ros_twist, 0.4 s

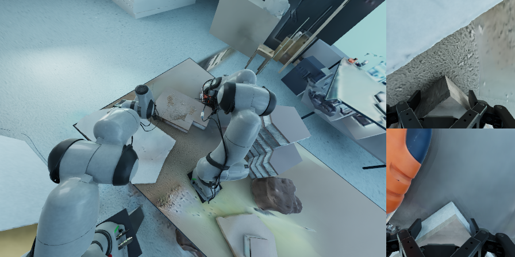R 425 -646 27, -12 12 -99, -99 -3 12, 90. L 585 -206 19, 12 -20 -97, 99 -8 14, 90. Camera 65 -2 919, 26 -42 -87, -50 -83 25

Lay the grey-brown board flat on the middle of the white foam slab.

right_twist: {linear: {x: 0.019, y: 0.046, z: 0.108}, angular: {x: 0.01, y: 0.01, z: -0.01}}
right_gripper: {position: 0.090}
left_twist: {linear: {x: -0.001, y: -0.016, z: 0.080}, angular: {x: 0.01, y: 0.01, z: 0.02}}
left_gripper: {position: 0.089}
